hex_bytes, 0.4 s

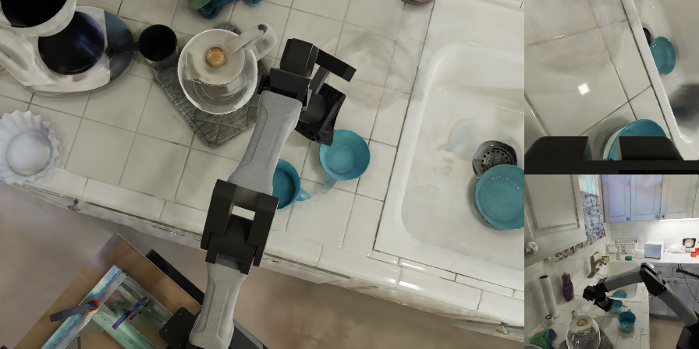R 124 1217 289, 61 79 -4, 63 -51 -59, 2. Camera 1252, 0 98 18, 100 0 0

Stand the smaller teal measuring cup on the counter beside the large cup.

80B7FE8087FA81280EFFF
